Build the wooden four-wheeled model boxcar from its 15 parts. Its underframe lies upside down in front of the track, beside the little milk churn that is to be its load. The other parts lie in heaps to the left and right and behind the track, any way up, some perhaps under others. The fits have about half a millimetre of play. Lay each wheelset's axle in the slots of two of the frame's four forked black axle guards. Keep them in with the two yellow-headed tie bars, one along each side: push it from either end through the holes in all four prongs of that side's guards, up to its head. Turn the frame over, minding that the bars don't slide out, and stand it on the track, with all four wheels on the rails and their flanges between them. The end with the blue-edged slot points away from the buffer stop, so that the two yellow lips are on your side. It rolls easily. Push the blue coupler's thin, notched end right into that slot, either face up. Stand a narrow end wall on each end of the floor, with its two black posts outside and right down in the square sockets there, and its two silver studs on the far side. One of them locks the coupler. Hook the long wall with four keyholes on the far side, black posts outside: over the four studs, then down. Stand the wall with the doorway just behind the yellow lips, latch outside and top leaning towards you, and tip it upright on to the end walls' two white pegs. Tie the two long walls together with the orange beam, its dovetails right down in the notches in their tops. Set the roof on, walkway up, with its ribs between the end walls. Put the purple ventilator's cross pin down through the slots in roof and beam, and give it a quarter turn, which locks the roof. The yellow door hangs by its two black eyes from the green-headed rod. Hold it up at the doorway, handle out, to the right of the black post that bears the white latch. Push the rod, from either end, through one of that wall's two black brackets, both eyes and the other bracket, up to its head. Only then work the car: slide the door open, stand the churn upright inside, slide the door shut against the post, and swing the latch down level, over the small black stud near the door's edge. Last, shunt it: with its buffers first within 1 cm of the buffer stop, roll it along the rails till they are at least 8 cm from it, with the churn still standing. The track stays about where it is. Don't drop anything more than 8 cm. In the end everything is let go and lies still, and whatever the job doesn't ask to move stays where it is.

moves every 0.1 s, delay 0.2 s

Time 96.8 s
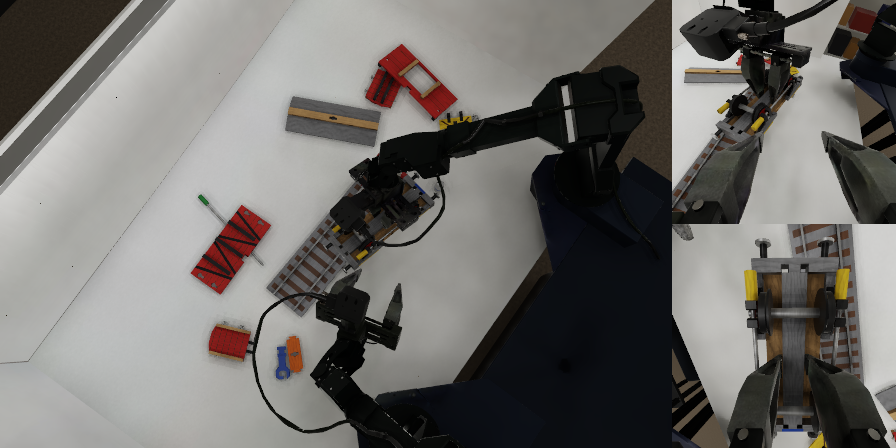C578 R518790314497596472437520575024 L517773284542545579591480463068

R482472510490505495490 L501485505505491491500
R479468513488507495490 L501483505506490490500
R478466517487509494490 L502483506507489489500
R477465516486509494490 L503482508507488487500
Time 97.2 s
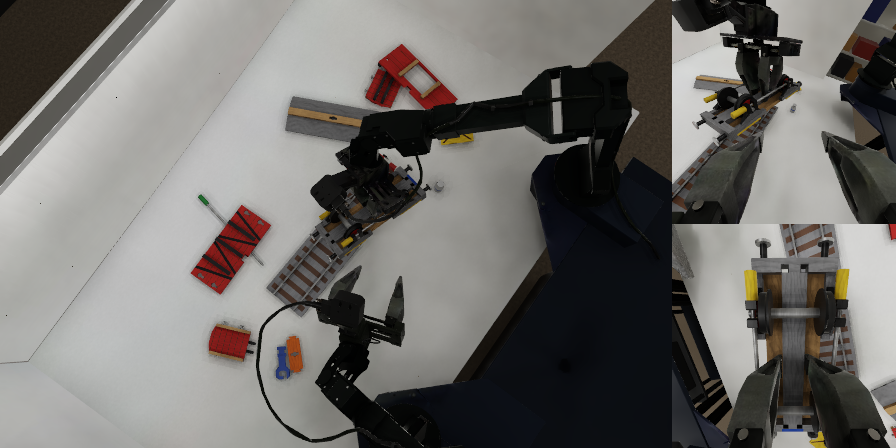C578 R513781317502593463443531576024 L517767285537536585592473472068

R481470512488507495490 L503486507505491489500
R480469513486508496490 L503486508506490488500
R479467513483509495490 L503485510507487487500
R484474508487506497490 L503491507505491490500
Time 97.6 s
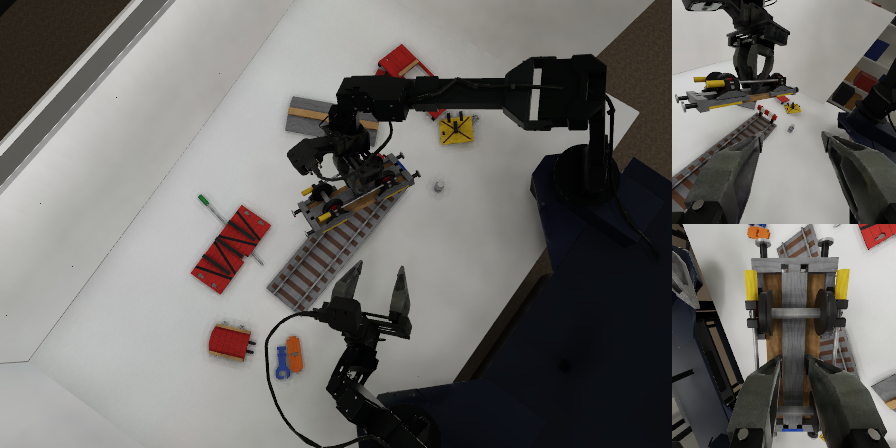C578 R505771324504585448456549576024 L517760288528523593591462482068

R485475510487507497490 L503492508505490490500
R483473510484508497490 L500490510507487487500
R483472510481510497490 L504490512508487486500
R484473512480511498490 L503492512507486486500
